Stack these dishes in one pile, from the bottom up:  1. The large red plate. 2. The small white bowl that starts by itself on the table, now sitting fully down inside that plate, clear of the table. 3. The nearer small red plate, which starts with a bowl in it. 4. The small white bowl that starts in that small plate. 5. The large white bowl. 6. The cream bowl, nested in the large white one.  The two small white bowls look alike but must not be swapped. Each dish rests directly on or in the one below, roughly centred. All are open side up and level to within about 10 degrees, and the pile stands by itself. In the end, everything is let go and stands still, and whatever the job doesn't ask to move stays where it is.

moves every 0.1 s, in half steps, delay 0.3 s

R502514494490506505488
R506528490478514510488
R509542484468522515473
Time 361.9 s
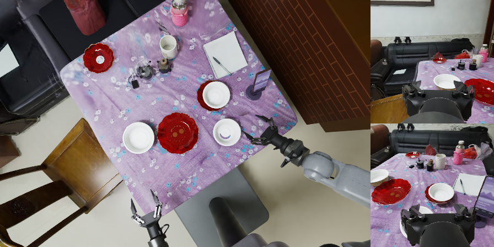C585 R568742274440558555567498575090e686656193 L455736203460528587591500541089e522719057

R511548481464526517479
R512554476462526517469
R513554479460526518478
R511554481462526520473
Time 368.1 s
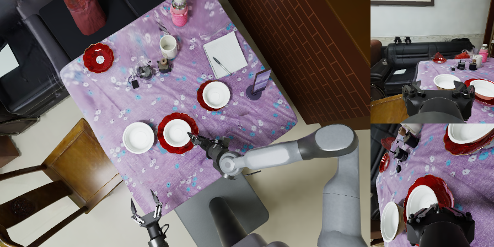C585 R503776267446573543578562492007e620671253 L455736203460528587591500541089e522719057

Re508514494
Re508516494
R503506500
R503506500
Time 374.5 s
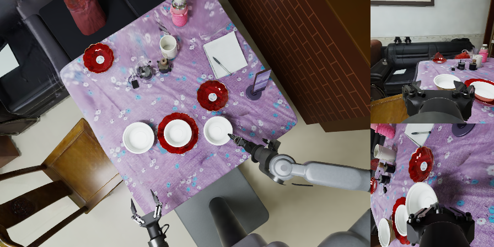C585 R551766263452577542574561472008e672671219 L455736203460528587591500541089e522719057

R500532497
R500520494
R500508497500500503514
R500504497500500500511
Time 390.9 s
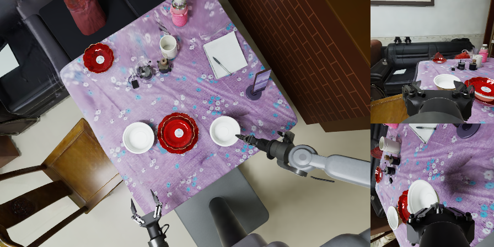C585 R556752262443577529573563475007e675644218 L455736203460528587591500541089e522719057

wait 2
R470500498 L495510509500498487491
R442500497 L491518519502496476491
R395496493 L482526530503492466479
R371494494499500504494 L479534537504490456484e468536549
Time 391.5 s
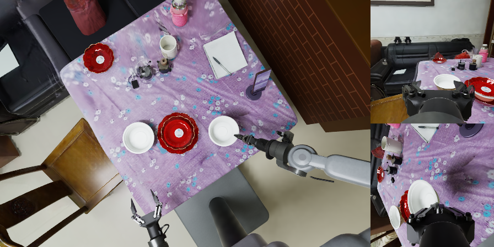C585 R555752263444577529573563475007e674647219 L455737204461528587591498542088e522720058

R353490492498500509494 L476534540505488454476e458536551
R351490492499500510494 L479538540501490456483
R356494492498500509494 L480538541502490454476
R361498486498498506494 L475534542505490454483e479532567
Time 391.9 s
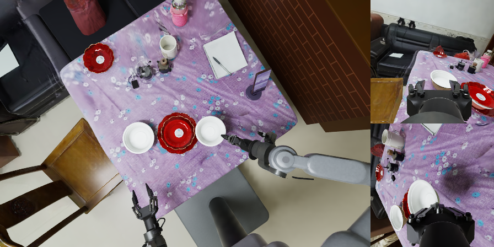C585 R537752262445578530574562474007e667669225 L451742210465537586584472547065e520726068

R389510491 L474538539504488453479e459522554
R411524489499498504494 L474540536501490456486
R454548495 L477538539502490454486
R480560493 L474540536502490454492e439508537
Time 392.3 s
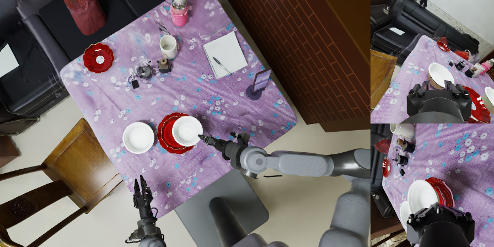C585 R512752262443576530572564474007e649692232 L448750219474545585565443551037e516733081

R498560496 L476542537502490454494e443506538
R502552494e498504499 L477544539502490454500
R504534495e499500502 L484534531502492464500
R504522498 L485524521501494474500e460498516
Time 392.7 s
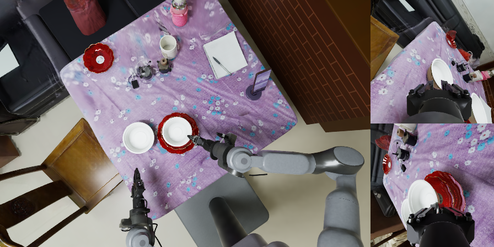C585 R503760262441575530571566474007e640700233 L443757226484551585537424553021e506736091

R502510501500500500514 L491514511499498486500e451490487
R501508498500500500512 L494510500
R503506497500500500509 L503504500
R503506497 Le491496489
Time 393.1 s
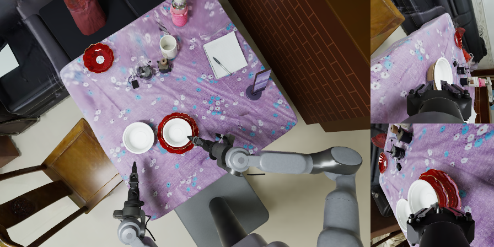C585 R503765262442576530571565473007e640700233 L440763232492552585516416552020e500736097

R501504498 Le489496491
R501504498
R501504498
R501504498
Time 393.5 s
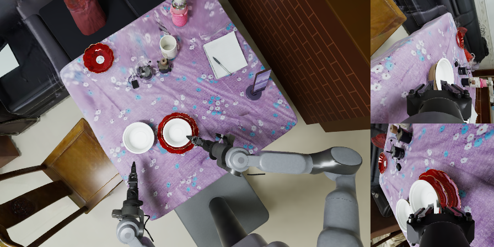C585 R503765262441575529571565473018e640700232 L439764232493553585515417553020e496735096

R501504498
R501504498
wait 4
R514484493 L498508514
R527468487 L498516530
R534456458500500500511 L496524544e457492516
R532452435500500500511 L497528553e446488517
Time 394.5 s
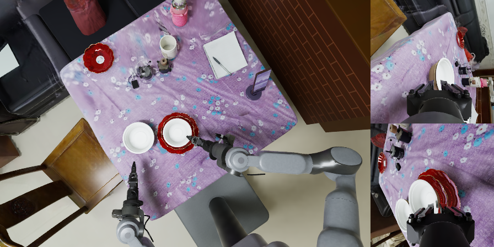C585 R503765261441576529571565473018e640700232 L440764232493553585515417553020e495735096

R520460398498498499529 L494530540
R512468379500498500524 L498522533
R503480386499496502525 L499514520e466490502
R501488411497496500514 L501506514e460486492
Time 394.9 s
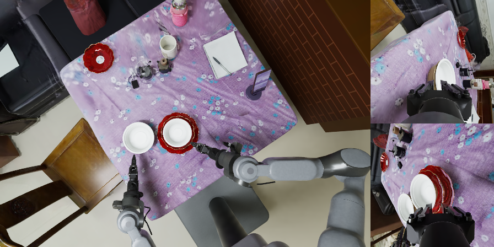C585 R509758252442576530571565473030e645697231 L438769241493553585515417553020e488734099

R498492456498498499507 L499504504500500503480
R497496482 L502500504502500501480
Re503520481 L502500501500500500490e478490492
Re505524476 L500500500500500500495e472488489
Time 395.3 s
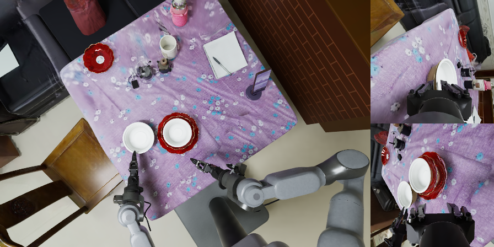C585 R510754233442576530571565473058e645699230 L438771245493553585515417553015e482732100

R498500496 L500482500499502502495
L502464501500502500495
L500432503
Re504516483 L497410503
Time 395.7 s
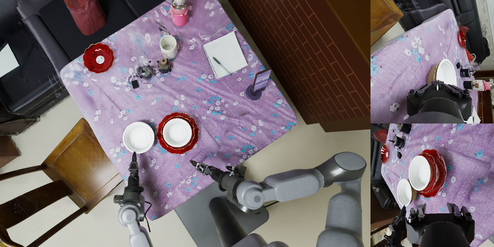C585 R510754232442576530571565473059e645702228 L438771245492553585515417553005e479731099

Re504520477 L498390506e467484498
L498382506e462482501
L498404506
L500428506
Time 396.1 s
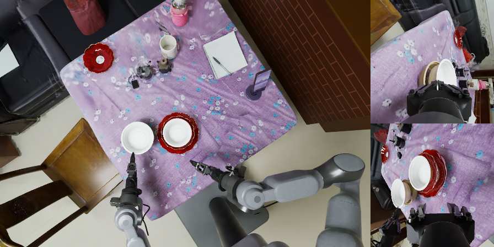C585 R510754232442576530571565474059e645703226 L439759244493553584514417554005e477730098

Re503512487 L497466500
Re503512487 L496484502
L497494500
L497496500
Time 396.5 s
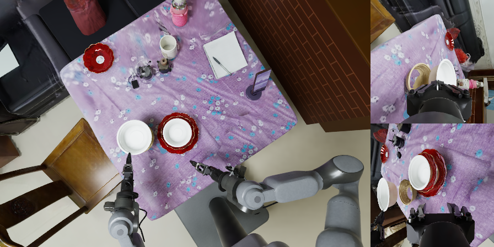C585 R510754232442576530571565473059e645705225 L439743245494553585515417553005e472727099

L497496500
L497496500
L497496500
L497496500
L499496502
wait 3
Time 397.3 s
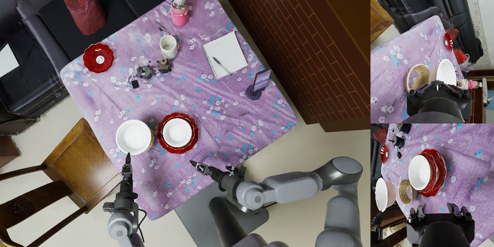C585 R510754232442576529571565473059e645706223 L438742245493552585515416553005e472727099

hold
L531500503
L562500508500504500495
L609502515501510498495
L626502516501508498495
L640500518503510497495
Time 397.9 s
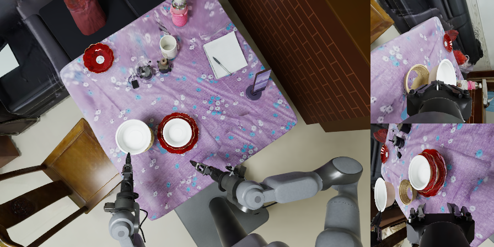C585 R510754232442576529571565473059e645706223 L441741245493552585516416553005e473728099

L639498517503512497495
L620508514501510498495
L605518514501508498495
L567538508
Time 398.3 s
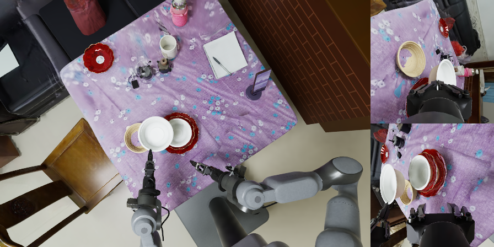C585 R510754232442576529571565473059e645706223 L465742249498551586518416551005e481732100

L537552503
L514558499
L510552498
L504534498
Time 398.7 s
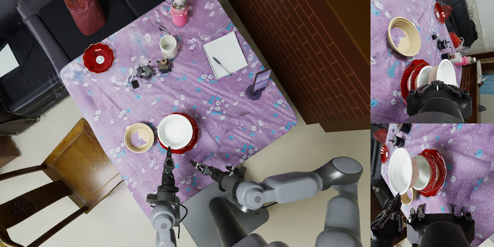C585 R510754232442576529571565473059e645706223 L483746251502550587520415549005e487734100

L504524498
L503512500500502500514
L504508498500502500513
L504504498498500499510
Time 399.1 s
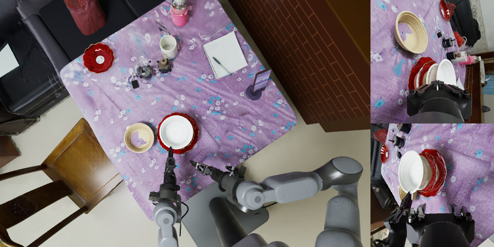C585 R510754232442576529571565473059e645706223 L483754251502550586519415549005e489734098

L504504498
L503504500
hold
hold
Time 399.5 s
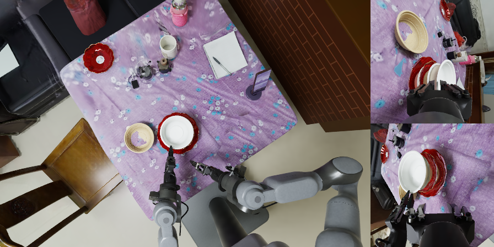C585 R510754232442576529571565473059e645706223 L483755251502551586519415549016e489734098

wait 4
L501490480
L500478460
L461488450497496500500
L427502453493492499500
L393526458487488500500
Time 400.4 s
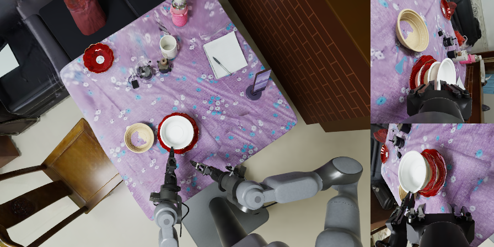C585 R510754232442576529571565473059e645706223 L484754249503551586519415550016e489734096

L381536466484486500500
L370544467484484500500
L370542470486486498500e478494510
L394538472487488500500e484496513
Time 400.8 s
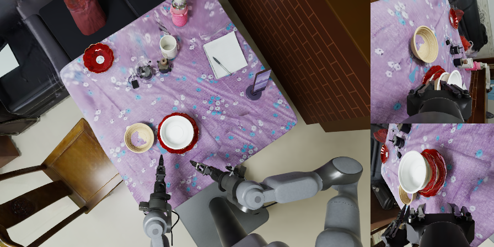C585 R510754232442576529571565473059e645706223 L469756240499556583514418556016e485731091

L419526480490490499500
L461514490494496500500
L480502496
L496498499
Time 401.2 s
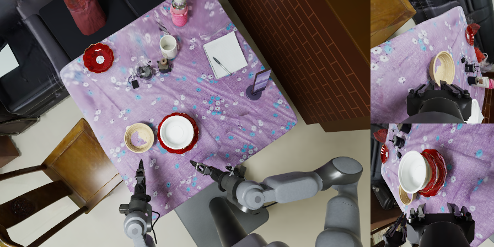C585 R510754232442576529571565473059e645706223 L447764234492564577507424564016e481730092

hold
L495510512
L493522523
L494534537
L495540543
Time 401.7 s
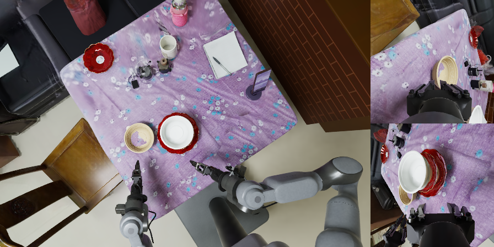C585 R510754232442576529571565473059e645706223 L443766234491565575507425566016e479730093

L494534537
L495528527
L497518516
L499510510
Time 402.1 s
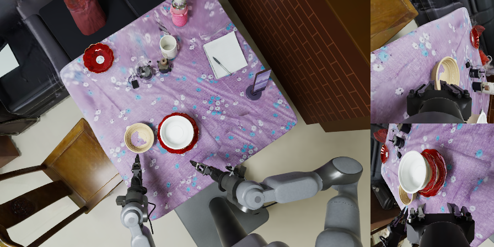C585 R510754232442576529571565473059e645706223 L442772241491565576507425565016e479731099

L499504504500500500483
L500500503500500500483
L500500500500500500492
L500500500500500500495
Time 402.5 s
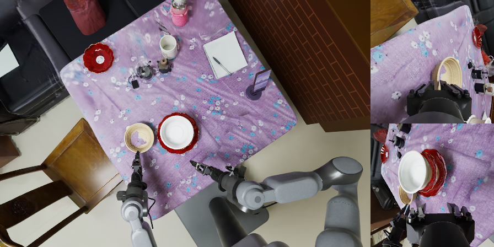C585 R510754232442576529571565473059e645706223 L441775244491565575506425566012e479731103

L500474500500500500495
L498448499500500500495
L495404503
L492378503
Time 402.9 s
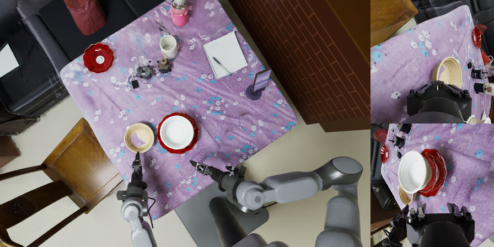C585 R510754232442576529571565473059e645706223 L442775244491565575506425566005e479731103

L492356506
L495352503
L495376503
L495406503
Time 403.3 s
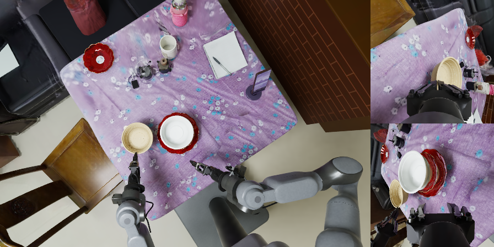C585 R510754232442576529571565473059e645706223 L442757244492566574505426567005e476730105

L496454502
L493480502
L496498499
L497498497
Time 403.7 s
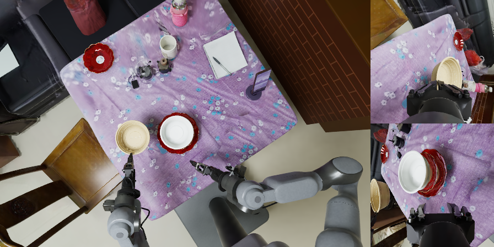C585 R510754232442576529571565473059e645706223 L442736245492565575506425566005e472728110

L497498497
L496498499
L496500499
L497500497
L497498497
L497498497
L496498499
L496498499
L497500497
L497498497
L496498499
L496498499
L497498497
L497498497
L496498499
L496498499
L497498497
L497498497
L496498499
L496498499
L496500499
L530498502499504502495
L566498507
L610496516500508500495
L635496519498512499495
L639496520500514500495
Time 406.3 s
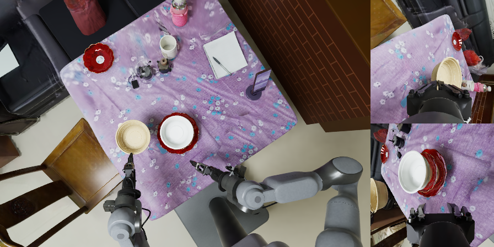C585 R510754232442576529571565473059e645706223 L445735245491566575507425566005e472729112

L636496520500512500495e520508517
L613512513498510499495e509504508
L586522511502508501495
L543546505
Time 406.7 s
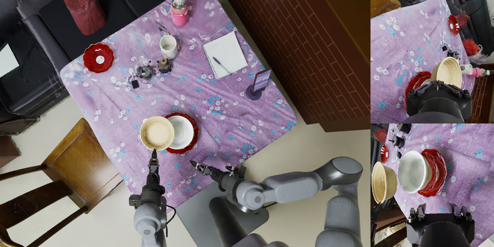C585 R510754232442576529571565473059e645706223 L471735249497566575511426566005e479732115

L523566501e501502474
L503566497e493498475
L498558496
L498538496
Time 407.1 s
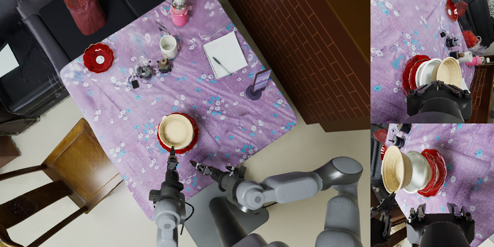C585 R510754232442576529571565473059e645706223 L487741252501565576514425564005e482733114

L497524495
L497510497499502502514
L497504500499502502510
L497502500499500502507
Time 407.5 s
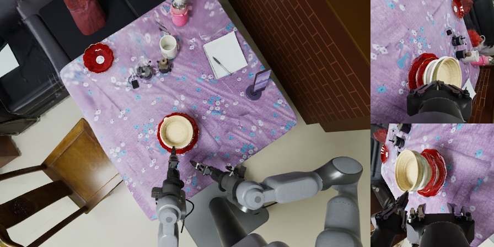C585 R510754232442576529571565473059e645706223 L487750251500566575513425565005e482733110

hold
hold
hold
hold
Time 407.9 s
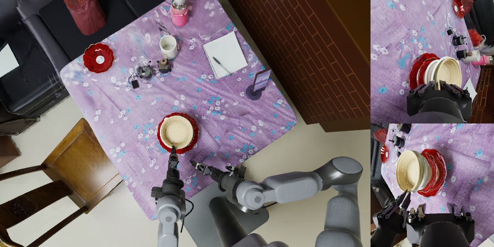C585 R510754232442576529571565473059e645706223 L487751251501566575514426566014e481733110

L499484483
L500470466
L501450438501500498524
L501440413501500498524
L500448421502500501537
L502460436502500501525
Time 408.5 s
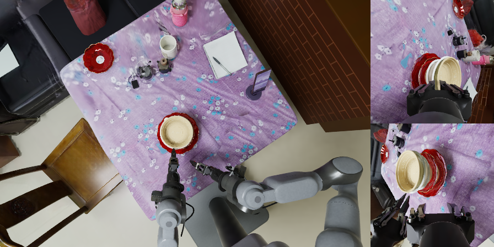C585 R510754232442576529571565473059e645706223 L487748246500567574514426566018e481732107

L503480466503500500515
L501490490
hold
L496500499
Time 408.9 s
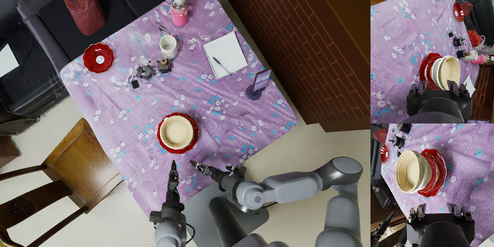C585 R510754232442576529571565473059e645706223 L487739232500567575514426566057e479730096

hold
hold
hold
hold
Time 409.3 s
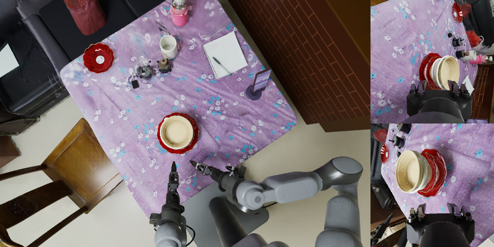C585 R510754232442576529571565473059e645706223 L487739231500566575514426565059e479730094

hold
hold
hold
hold
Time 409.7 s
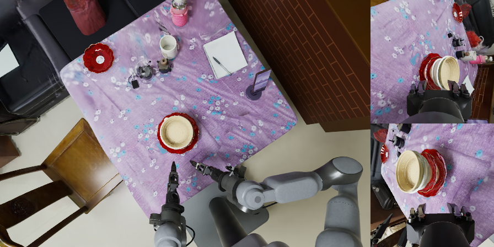C585 R510754232442576529571565473059e645706223 L487739231500566575514426565059e479730094

hold
hold
hold
hold
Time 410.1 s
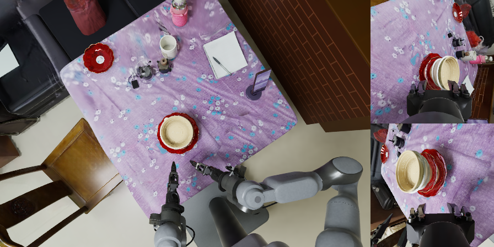C585 R510754232442576529571565473059e645706223 L487739231500566575514426565059e479730094

hold
hold
hold
hold
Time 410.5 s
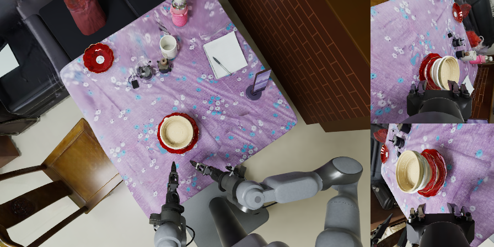C585 R510754232442576529571565473059e645706223 L487739231500566575514426565059e479730094

done
